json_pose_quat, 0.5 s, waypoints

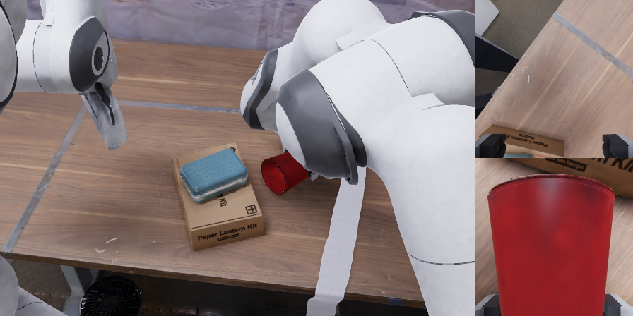R 577 -42 40, -6 6 -100, 74 67 0, 68. L 448 316 224, 0 0 -100, 82 57 0, 78. Camera -180 4 833, 69 8 -72, 12 -99 0
{"right": {"position": [0.577, -0.042, 0.040], "rotation": [0.041, -0.406, -0.913, -0.016], "gripper": 0.068}, "left": {"position": [0.448, 0.316, 0.224], "rotation": [0.000, 0.461, 0.887, 0.002], "gripper": 0.078}}

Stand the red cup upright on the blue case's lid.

{"right": {"position": [0.570, -0.031, 0.171], "rotation": [0.285, -0.412, -0.851, -0.160], "gripper": 0.027}, "left": {"position": [0.448, 0.315, 0.223], "rotation": [0.001, 0.462, 0.887, 0.002]}}
